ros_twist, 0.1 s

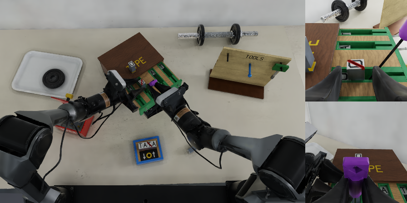R 329 -18 203, 80 58 -17, 59 -81 0, 16. L 369 36 129, 54 -76 -37, -81 -58 0, 38. Camera -1 -4 865, 38 -2 -92, -3 -100 1

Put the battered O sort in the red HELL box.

right_twist: {linear: {x: 0.000, y: 0.000, z: 0.000}, angular: {x: 0.00, y: 0.00, z: 0.00}}
right_gripper: {position: 0.000}
left_twist: {linear: {x: 0.020, y: -0.024, z: -0.004}, angular: {x: 0.00, y: 0.00, z: 0.00}}
left_gripper: {position: 0.038}
